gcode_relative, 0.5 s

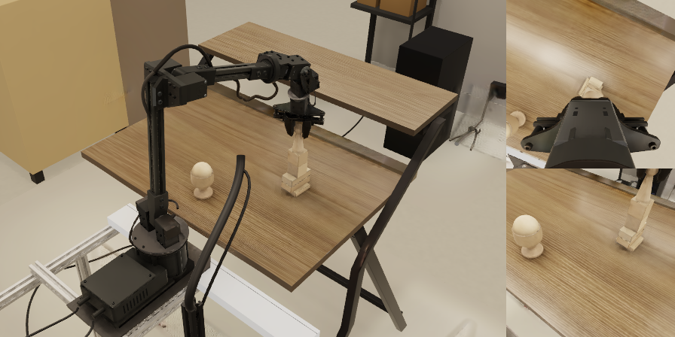R 340 -48 150, 21 9 -97, 40 -92 0, 19. Camera -478 -615 792, 61 52 -60, 64 -77 0

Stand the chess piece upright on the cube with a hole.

G91 G1 X-0.1 Y-0.1 Z2.5 A0.2 B-0.5 C0.0 S34.1
